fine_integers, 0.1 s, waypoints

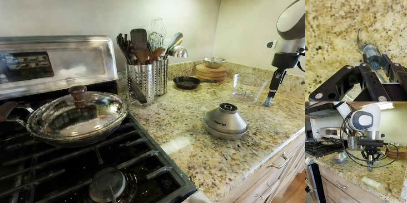R 473 -207 61, 0 0 -100, -30 95 0, 27. Camera 205 504 323, 79 -42 -46, -47 -88 -1
47284,-20663,6050,4826,-30998,11,2718

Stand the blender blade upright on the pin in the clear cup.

46798,-20882,7954,4784,-31034,-12,29
